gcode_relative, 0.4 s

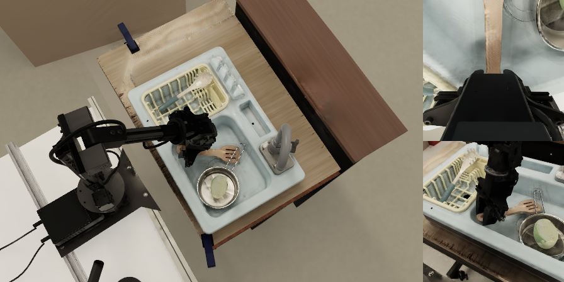R 206 -12 78, -26 16 -95, -55 -84 1, 24. Camera 110 -278 1031, 16 25 -96, 84 -54 0

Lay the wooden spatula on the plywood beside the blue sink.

G91 G1 X-5.3 Y9.9 Z36.4 A4.1 B4.8 C11.4 S0.0
